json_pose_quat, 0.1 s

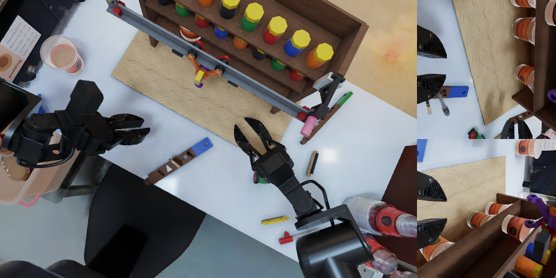R 456 -138 164, 47 71 -52, 88 -39 27, 24. L 329 89 152, 47 -50 -73, -41 -85 32, 23. Camera 303 -47 840, 12 -4 -99, 47 -88 9
{"right": {"position": [0.456, -0.138, 0.164], "rotation": [0.158, -0.696, -0.527, -0.461], "gripper": 0.024}, "left": {"position": [0.329, 0.089, 0.152], "rotation": [0.223, 0.917, -0.152, 0.296], "gripper": 0.023}}

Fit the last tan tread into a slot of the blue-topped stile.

{"right": {"position": [0.472, -0.157, 0.154], "rotation": [0.156, -0.740, -0.458, -0.467], "gripper": 0.025}, "left": {"gripper": 0.022}}
